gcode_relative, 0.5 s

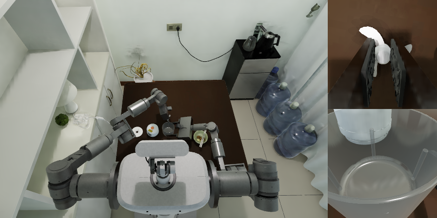R 489 -36 39, 15 90 -41, 98 -17 -1, 88. L 602 -28 47, 4 -26 -97, -98 -18 0, 13. Camera -175 -11 1306, 56 1 -83, -1 -100 -2

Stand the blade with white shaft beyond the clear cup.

T1 G91 G1 X-1.2 Y2.0 Z-1.0 A0.0 B0.0 C0.0 S94.0
T2 G91 G1 X-0.5 Y-0.2 Z-2.7 A0.2 B0.3 C0.3 S34.0
